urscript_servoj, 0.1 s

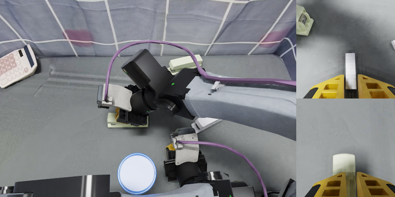R joints 51 108 66 -13 -25 -31, 231 82 60, 0 66 -75, 100 0 0, 8. L joints -87 132 91 -58 -48 -100, 148 -76 19, 74 14 -65, 17 -99 -1, 11. Camera 53 2 554, 41 0 -91, 0 -100 0
servoj([0.8897, 1.8917, 1.1520, -0.2311, -0.4380, -0.5489]) # right
rq_move(232) # right
servoj([-1.5117, 2.2983, 1.5946, -1.0091, -0.8453, -1.7381]) # left
rq_move(224) # left

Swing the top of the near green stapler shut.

servoj([0.8869, 1.8801, 1.1616, -0.2635, -0.4367, -0.5509]) # right
rq_move(123) # right
rq_move(115) # left
